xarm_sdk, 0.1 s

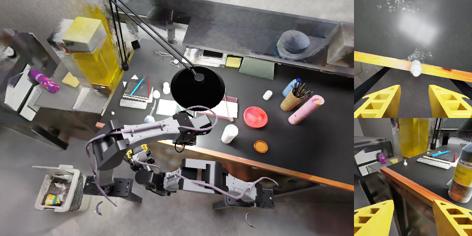R 164 201 67, 84 52 -12, 53 -85 1, 47. L 216 -9 96, 25 2 -97, 1 -100 -2, 33. Camera -99 -1 908, 46 3 -89, 7 -100 0
right.set_servo_cartesian([163.6, 201.5, 67.5, 177.4, -83.0, 34.3])
right.set_gripper_position(421)
left.set_servo_cartesian([216.1, -9.3, 96.3, -178.8, -14.3, 0.2])
left.set_gripper_position(302)

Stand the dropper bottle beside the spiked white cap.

right.set_servo_cartesian([164.0, 201.3, 67.2, 177.4, -83.1, 34.3])
right.set_gripper_position(411)
left.set_servo_cartesian([217.4, -9.7, 93.1, -179.1, -14.6, 0.3])
left.set_gripper_position(310)
